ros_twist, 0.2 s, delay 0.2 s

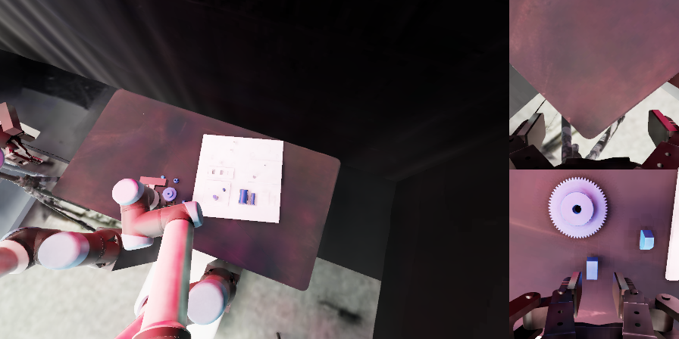R 233 46 75, -1 0 -100, 21 -98 0, 27. L 271 440 298, 0 0 -100, -67 -75 0, 85. Camera 216 -334 976, 29 9 -95, 30 -96 0

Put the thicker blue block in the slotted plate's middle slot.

right_twist: {linear: {x: 0.003, y: -0.006, z: 0.004}, angular: {x: 0.00, y: 0.00, z: 0.00}}
right_gripper: {position: 0.027}
left_twist: {linear: {x: 0.000, y: 0.000, z: 0.000}, angular: {x: 0.00, y: 0.00, z: 0.00}}
left_gripper: {position: 0.085}
